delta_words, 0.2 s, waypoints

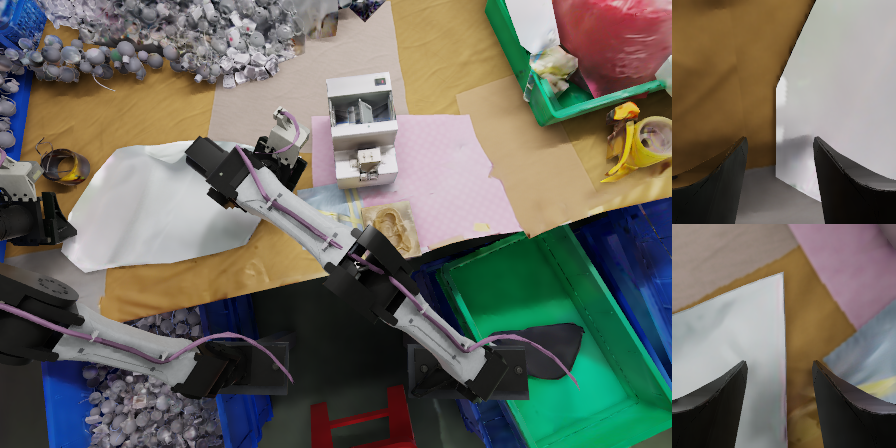R -143 747 261, 29 79 55, 84 8 -54, 48. L -610 754 156, 3 92 39, 100 -2 -4, 49. Camera 780, -4 98 21, 100 4 0

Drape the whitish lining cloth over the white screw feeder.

R right 0 close 1 L left 1 up 1 away 1 tipaway 0 open 1
